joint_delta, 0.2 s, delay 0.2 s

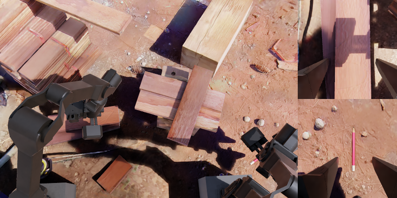R joints -41 73 9 -4 7 15, 133 -423 78, 20 -34 -92, -85 -53 1, 56. L joints -30 127 68 -43 -17 -128, 293 168 40, -3 35 -94, 99 10 0, 81. Camera 13 -28 975, 34 -2 -94, -4 -100 1

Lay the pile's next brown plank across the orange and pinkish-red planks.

R501504506497500498501 L499514498515500499460
